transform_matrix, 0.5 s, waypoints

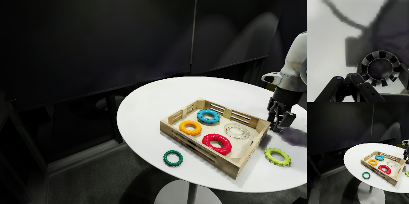R 466 -89 9, 1 1 -100, -71 71 0, 60. Camera 279 551 396, 77 -42 -48, -49 -87 -4
matrix: -0.708 -0.706 0.007 0.466 -0.706 0.708 0.009 -0.089 -0.011 0.001 -1.000 0.009; gripper: 0.060

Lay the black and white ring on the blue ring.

matrix: -0.708 -0.707 0.007 0.463 -0.707 0.708 0.009 -0.089 -0.012 0.001 -1.000 0.037; gripper: 0.021
